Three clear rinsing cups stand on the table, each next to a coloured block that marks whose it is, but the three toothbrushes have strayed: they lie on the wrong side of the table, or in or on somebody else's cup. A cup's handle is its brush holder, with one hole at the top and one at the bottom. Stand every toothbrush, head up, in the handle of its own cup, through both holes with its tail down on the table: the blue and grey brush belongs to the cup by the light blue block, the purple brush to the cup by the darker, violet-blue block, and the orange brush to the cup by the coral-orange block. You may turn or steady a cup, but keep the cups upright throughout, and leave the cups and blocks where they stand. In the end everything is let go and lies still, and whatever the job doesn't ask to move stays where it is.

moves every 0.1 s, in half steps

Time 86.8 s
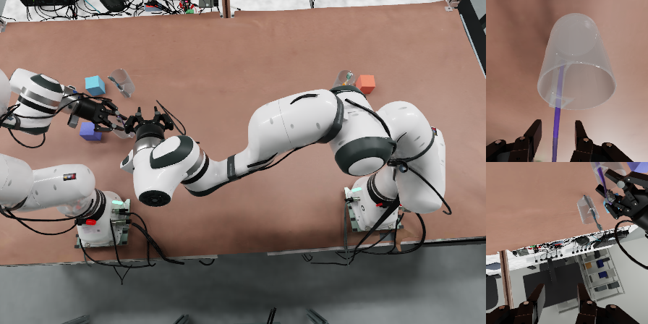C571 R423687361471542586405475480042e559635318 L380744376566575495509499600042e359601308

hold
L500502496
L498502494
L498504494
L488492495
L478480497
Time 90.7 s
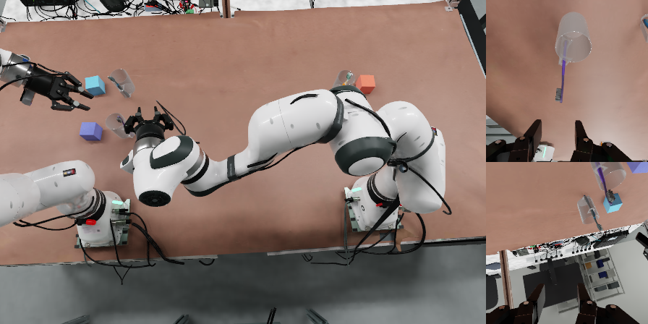C571 R423687361471542586405475480042e559635318 L366705377565576494509499600042e364601283

hold
hold
hold
hold
hold
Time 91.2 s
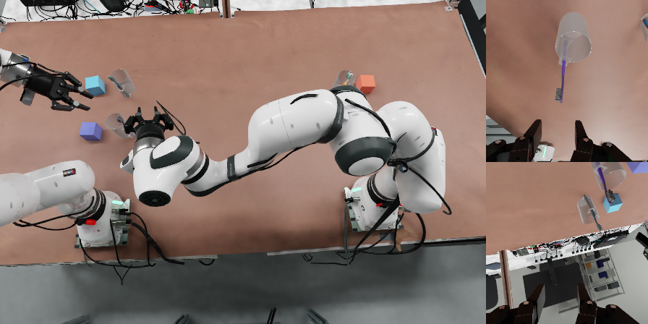C571 R423687361471542586405475480042e559635318 L366705377565576494509499600042e364601283

done
